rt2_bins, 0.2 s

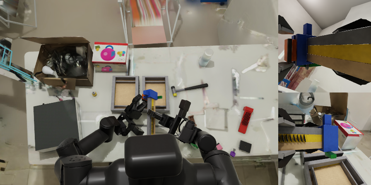R 302 -39 220, 54 66 -52, -4 -60 -80, 50. L 396 5 186, 67 -61 43, -4 -61 -80, 58. Camera 36 23 1308, 33 0 -94, -3 -100 -1

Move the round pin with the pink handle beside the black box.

0 128 128 128 128 128 128 234 115 144 120 129 128 129 115
